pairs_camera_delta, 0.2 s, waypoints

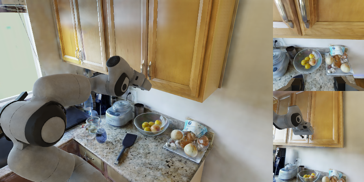R 12 -22 1018, 41 39 82, 82 24 -52, 43. Camera 938, 0 -92 -40

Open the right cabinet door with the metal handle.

position x=+14 y=-72 z=+30 rotation rx=+9.1 ry=+2.7 rz=-6.1 grip=-1
